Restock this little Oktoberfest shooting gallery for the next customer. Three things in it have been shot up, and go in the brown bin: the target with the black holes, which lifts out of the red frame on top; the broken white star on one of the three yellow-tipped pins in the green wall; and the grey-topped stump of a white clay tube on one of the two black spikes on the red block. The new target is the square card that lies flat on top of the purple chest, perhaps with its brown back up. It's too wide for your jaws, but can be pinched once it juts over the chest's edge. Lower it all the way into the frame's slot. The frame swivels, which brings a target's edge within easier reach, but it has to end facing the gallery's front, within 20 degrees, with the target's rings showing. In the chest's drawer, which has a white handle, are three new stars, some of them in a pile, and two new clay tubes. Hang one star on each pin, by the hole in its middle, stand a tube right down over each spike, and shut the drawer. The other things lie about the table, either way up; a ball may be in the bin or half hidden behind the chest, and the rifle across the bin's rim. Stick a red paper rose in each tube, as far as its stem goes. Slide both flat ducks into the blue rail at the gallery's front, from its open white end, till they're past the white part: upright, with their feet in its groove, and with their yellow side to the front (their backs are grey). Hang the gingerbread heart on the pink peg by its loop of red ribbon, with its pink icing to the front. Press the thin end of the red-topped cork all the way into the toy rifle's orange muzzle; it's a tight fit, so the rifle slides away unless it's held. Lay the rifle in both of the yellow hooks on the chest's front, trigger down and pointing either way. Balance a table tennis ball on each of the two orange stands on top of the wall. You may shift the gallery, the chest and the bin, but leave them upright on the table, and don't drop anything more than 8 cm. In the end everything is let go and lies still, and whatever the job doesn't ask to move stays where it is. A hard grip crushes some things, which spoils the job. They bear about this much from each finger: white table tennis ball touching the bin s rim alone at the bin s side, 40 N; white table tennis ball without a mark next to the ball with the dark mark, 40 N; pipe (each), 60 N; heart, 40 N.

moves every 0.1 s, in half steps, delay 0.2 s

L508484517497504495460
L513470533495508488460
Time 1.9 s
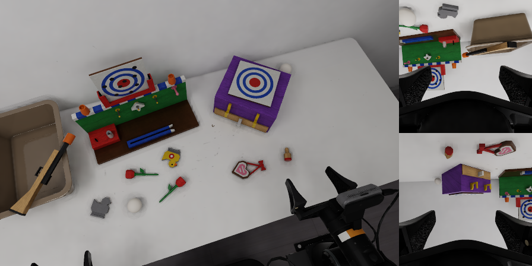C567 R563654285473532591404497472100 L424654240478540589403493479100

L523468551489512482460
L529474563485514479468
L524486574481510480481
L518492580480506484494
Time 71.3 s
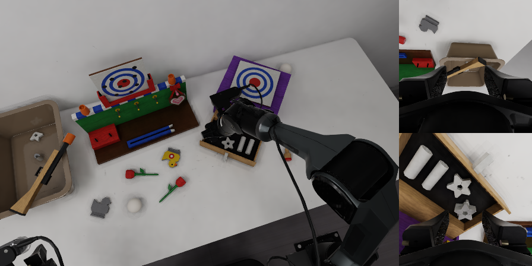C567 R515685328490596526408500461055 L411645242471579554411498455055

R503512505
R505514506
R504516507
R505512506
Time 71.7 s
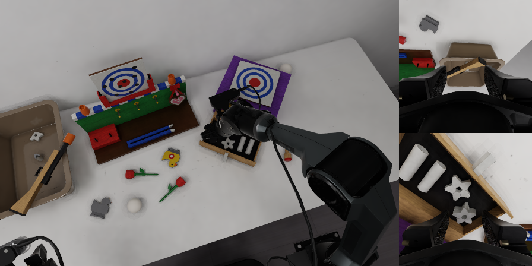C567 R514687328489596525408500461055 L411645242471579554411498455055

R505506506
R505502506
R507500504
R507500504
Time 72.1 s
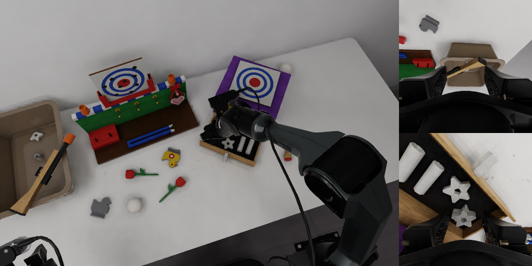C567 R514689329489596525408500460055 L411645242471579554411498455055

R507500504
R505500504
R504500501
hold
R502500501500500500495
R500500500500500500495
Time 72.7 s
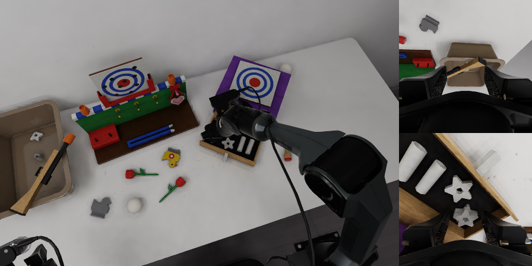C567 R515689329489596525408500461055 L411645242471579554411498455055

R501500498500500500490
R501500498500500500490
R501500498500500500490
R501500498500500500490
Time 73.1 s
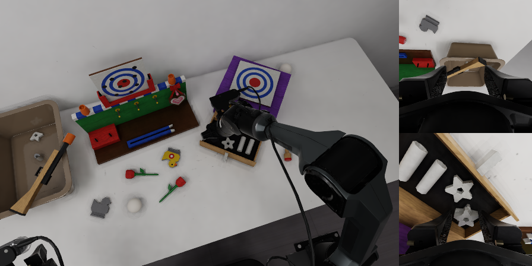C567 R515689329489596525408500461044 L411645242471579554411498455055

R501500498500500500490
R501500498500500500495
R501500498500500500495
R501500498500500500495
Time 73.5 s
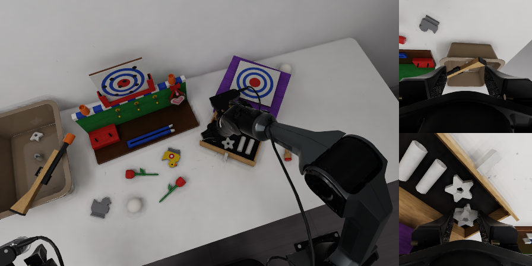C567 R515689329489596526408500461040 L411645242471579554411498455055

R501500498500500500505
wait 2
R501476498
R503450497
R490434497505496506500
R475426501509490511500
R448448506517482522500
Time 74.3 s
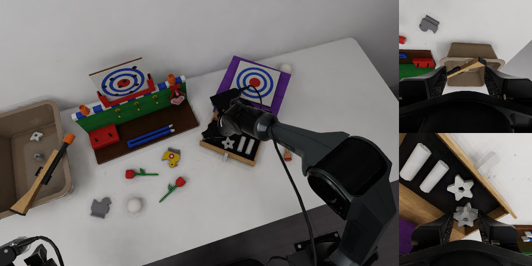C567 R515686329490596526408501460040 L411645242471579554411498455055

R431472507523478528500
R417488505530476532500
R414494502532476532500
R413488504535478531500
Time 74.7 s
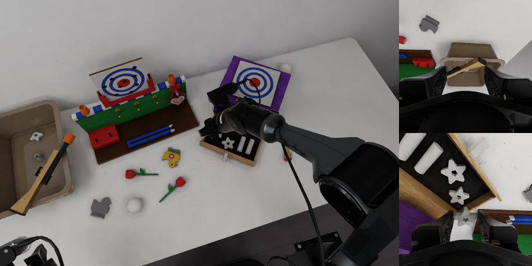C567 R509680330478592533412496452040 L411645242471579554411498455055

R415484506537480530500
R417482507540482527500
R417482505541484525500
R419478505542488521500
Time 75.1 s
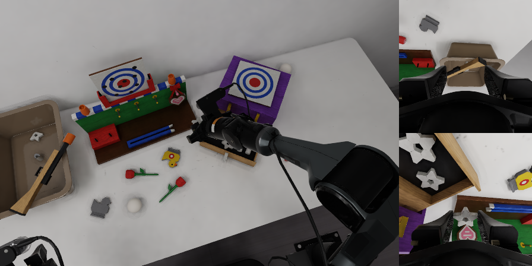C567 R498679330461581544419492442040 L411645242471579554411498455055

R423476506544492519500
R427472506545494517500
R428470504545496516500
R429466502547498512500
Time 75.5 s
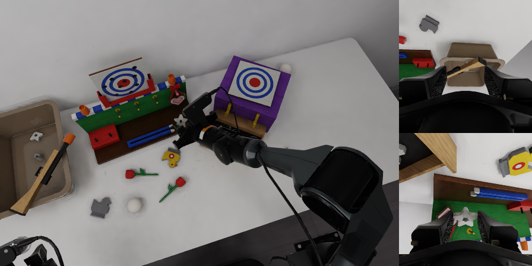C567 R484675331446561558426498433040 L411645242471579554411498455055

R429464502547502510500
R425458501549504510500
R424456496551506511500
R424458490550510508500
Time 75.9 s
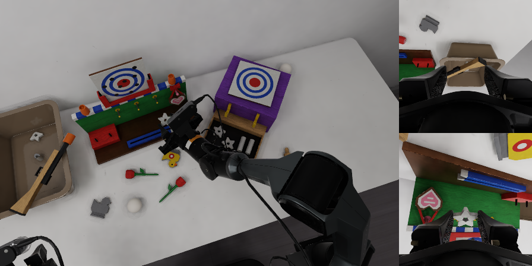C567 R472672331441541570428512432040 L411645242471579554411498455055

R424460484550512507500
R422466475546516505500
R427474470543516504500
R447482476532514503500
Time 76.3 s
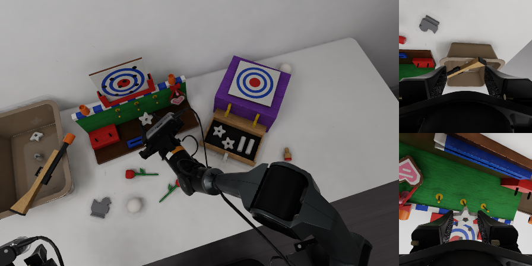C567 R461667329442521579426525438040 L411645242471579554411498455055

R455492484524512503500
R459498492520512504500
R460500494518512503500
R465502492513510504500
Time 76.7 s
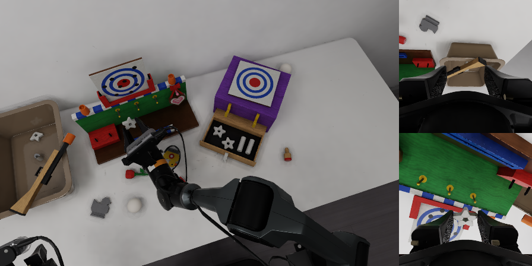C567 R450665325447502585422537450040 L411645242471579554411498455055

R477502501510506503500
R487502509503504503500
R492502514
R492502519
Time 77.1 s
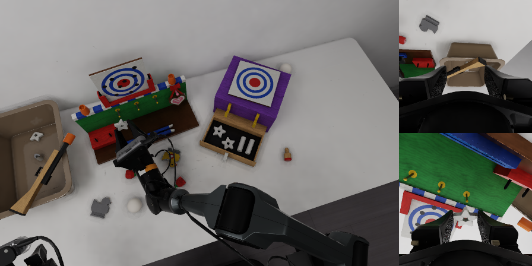C567 R445666324450496586420540455040 L411645242471579554411498455055

R492504519
R496508522
R497508518
R496506513
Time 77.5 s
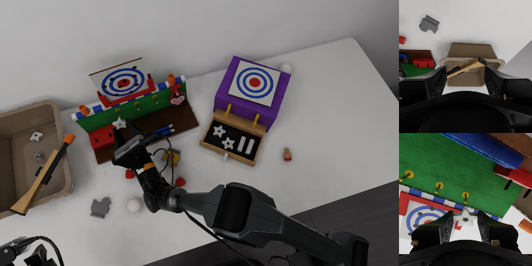C567 R443666326450495587419539456040 L411645242471579554411498455055

R496502507
R494500505
R494500505
R494498505
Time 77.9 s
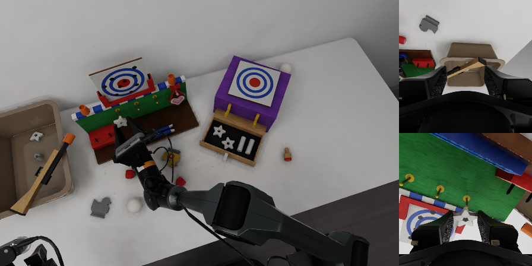C567 R444667327451495587419539456040 L411645242471579554411498455055

R497500503
hold
hold
hold
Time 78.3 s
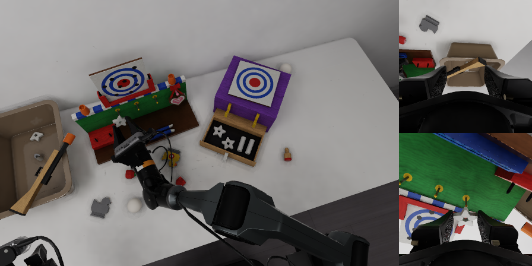C567 R443667328451495587419539456040 L411645242471579554411498455055

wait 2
R499502504
R500504508
R499506510
R499506510
R497506510502500499500
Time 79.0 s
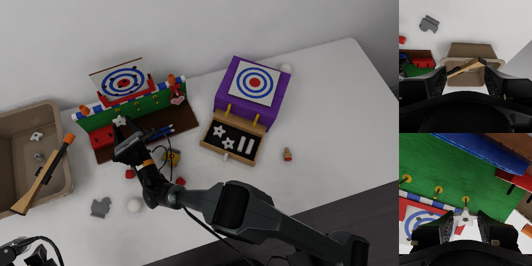C567 R443667328451495587419539456040 L411645242471579554411498455055

R496506507
R496504505
R496500501
R496496499
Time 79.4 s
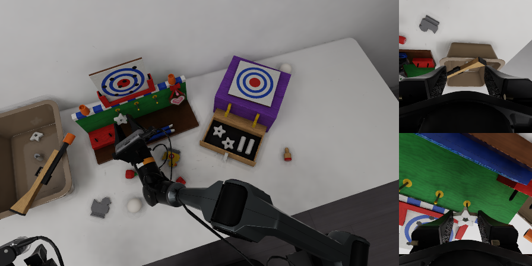C567 R443669330452495587419539457040 L411645242471579554411498455055

R497496497
R497496497
R497496497
R497496497
hold
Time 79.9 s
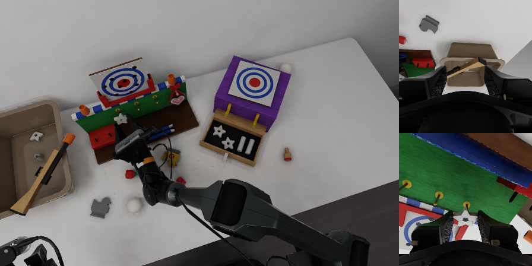C567 R443669331452495587419539457040 L411645242471579554411498455055

R498498499
R498500501
R497500503
R496500505
R498504506
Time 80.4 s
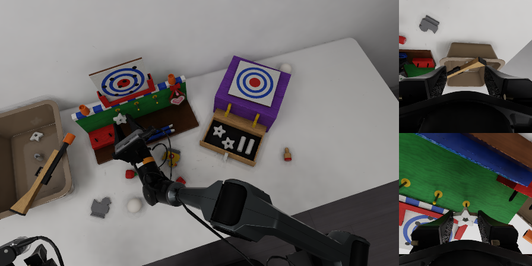C567 R442669330451495587419540457040 L411645242471579554411498455055

R500506506
R500506506
R500506506
R500506506
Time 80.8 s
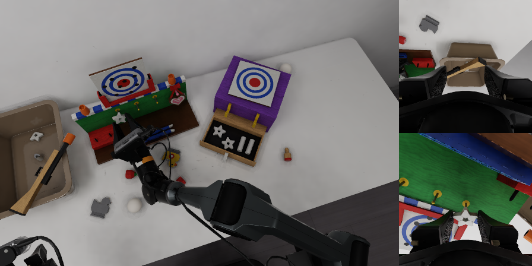C567 R442668331451494587419540457040 L411645242471579554411498455055

R500504508
R498504508
R497504510
R498506508
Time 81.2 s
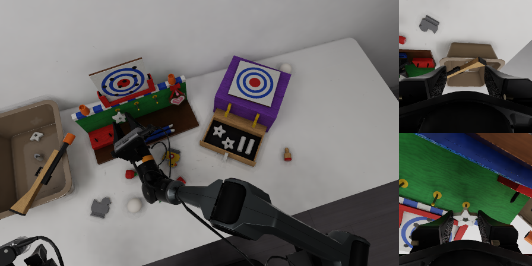C567 R442669332451494587419540457040 L411645242471579554411498455055

R499506510
R499504510
R497504512
R497504512
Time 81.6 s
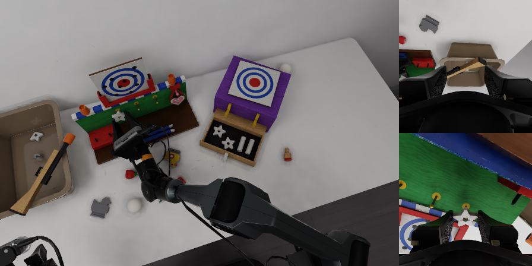C567 R441669333451494587419540457040 L411645242471579554411498455055

R497504512
R499504510
R500504506
R501504504
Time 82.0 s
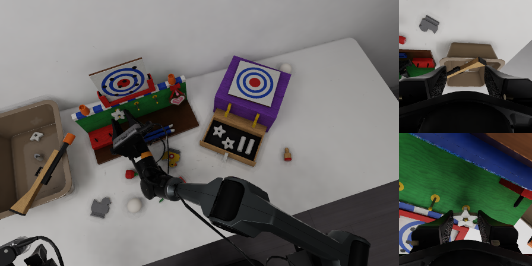C567 R440669334451495587419540457040 L411645242471579554411498455055

R501504502
R501504502
hold
hold
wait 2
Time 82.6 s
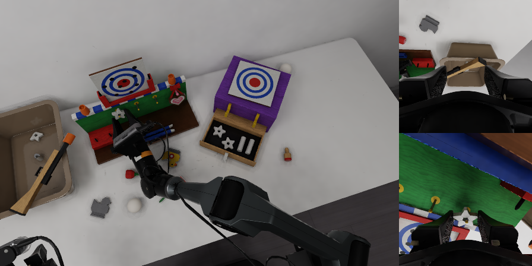C567 R440670335451495587419540457040 L411645242471579554411498455055

R500500500500502500515
R500500500500502500515
R501500498500502500509
hold
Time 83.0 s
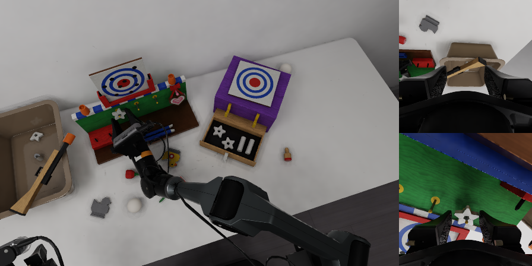C567 R440670335451495587419540457050 L411645242471579554411498455055

hold
hold
hold
hold
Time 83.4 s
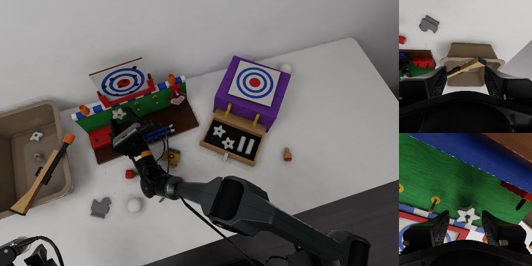C567 R440670335451495587419540457054 L411645242471579554411498455055

hold
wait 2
R510500474
R522502448500498500500
R540504441492494500500
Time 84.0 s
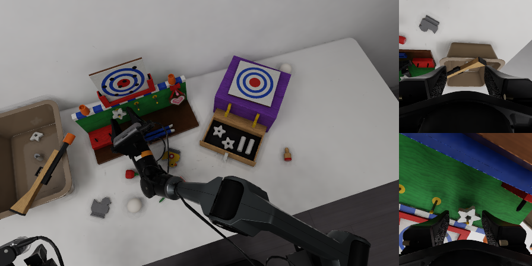C567 R441670335452495588419540458054 L411645242471579554411498455055

R551496448483490501500
R561486483472486504500
R564480511463484504500
R565488526456484501500
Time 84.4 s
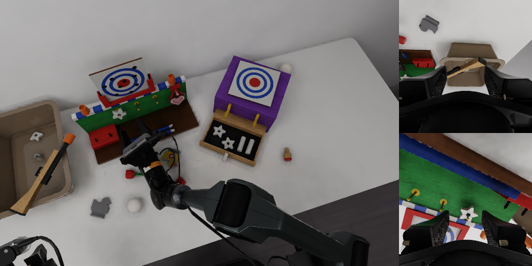C567 R448673327450502587421540454054 L411645242471579554411498455055

R569496529452486500500
R568508518450488500500
R566512509449490497500
R566516501449492497500
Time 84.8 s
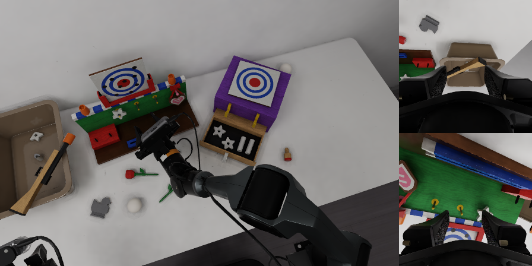C567 R458671331445518582423529442054 L411645242471579554411498455055

R566518495449494495500
R568518489449496495500
R569520485448498493500
R573518480448502491500
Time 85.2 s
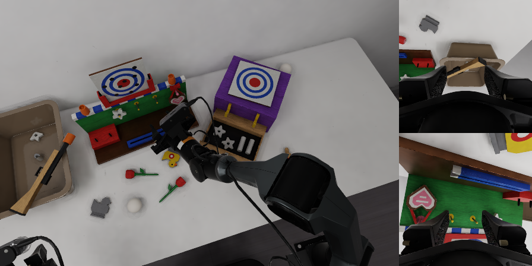C567 R469673332443541572425512434054 L411645242471579554411498455055

R574518476449504489500
R577516473450506485500
R579516471451508483500
R586514471454510480500
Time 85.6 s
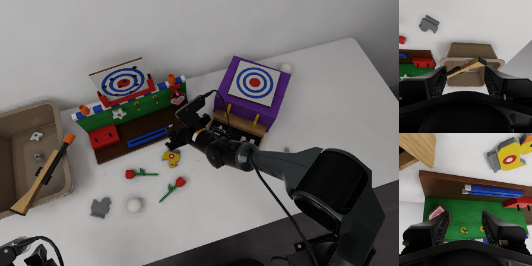C567 R481676330447563556424494435054 L411645242471579554411498455055

R588510472454514478500
R594506478458518473500
R597498483463518470500
R567492491475514478500
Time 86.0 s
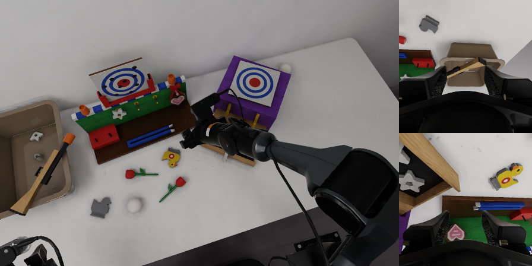C567 R494678325457581540419486443054 L411645242471579554411498455055

R561490497482512478500
R558490501485514479500
R562488502488514478500
R549490502491512483500
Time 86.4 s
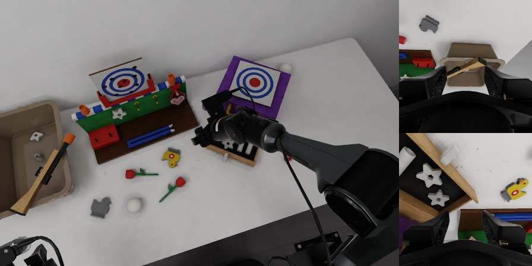C567 R505678324471591530414489451054 L411645242471579554411498455055

R538498507494510486500
R529504509497508489500
R526510510497508489500
R526514510497506491500
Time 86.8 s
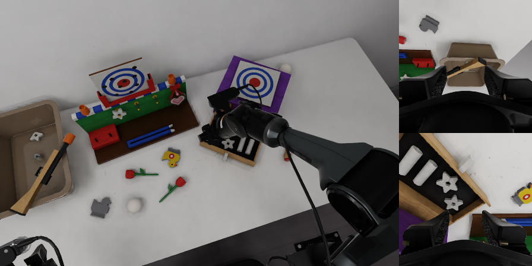C567 R511678324480594527410494456054 L411645242471579554411498455055

R525518507497506491500
R525516507497506491500
R523516507497506489500
R523514507497506491500
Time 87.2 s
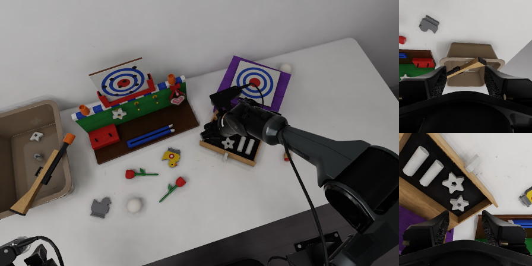C567 R513679326484595527409497458054 L411645242471579554411498455055

R520510504496504493500
R516508503497504495500
R513504500497502495500
R513504500
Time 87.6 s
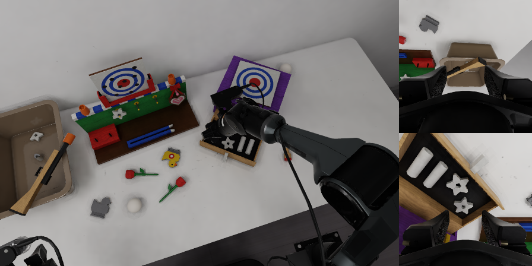C567 R515681327487596527408499460054 L411645242471579554411498455055

R511504499
R511504499
R510504501
R506502500
R504500501
